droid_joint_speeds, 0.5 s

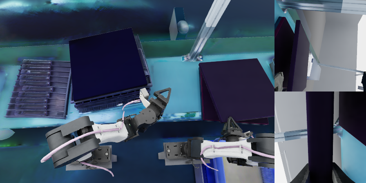R joints -100 118 31 -12 -81 -6, 129 -455 192, 98 -15 -15, -14 8 -99, 19. L joints -68 92 30 50 -24 -99, 222 -134 328, 72 -67 -18, 18 -8 98, 85. Camera -31 5 1065, 35 -2 -93, -5 -100 0

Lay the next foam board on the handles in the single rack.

[0.12, -1.12, 0.20, -0.94, -0.05, 0.37, 1.00, 0.23, 0.61, 0.99, -0.28, 1.35, 0.07, 0.05]
